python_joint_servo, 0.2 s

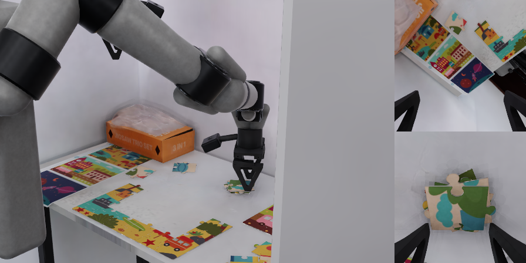R joints -48 16 -51 -55 -39 -8 -71, 551 -125 22, 1 0 -100, 84 54 1, 64. L joints -104 41 -84 -92 82 79 -22, 401 147 319, 1 1 -100, -71 -70 -2, 89. Camera -501 -883 619, 71 62 -35, 66 -75 0
right.servo_j([-0.834, 0.280, -0.885, -0.965, -0.688, -0.136, -1.242])
right.gripper.move(0.064)
left.servo_j([-1.809, 0.712, -1.459, -1.600, 1.437, 1.378, -0.386])
left.gripper.move(0.089)

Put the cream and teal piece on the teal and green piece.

right.servo_j([-0.849, 0.333, -0.911, -1.044, -0.644, -0.105, -1.270])
left.servo_j([-1.782, 0.704, -1.480, -1.610, 1.397, 1.330, -0.402])
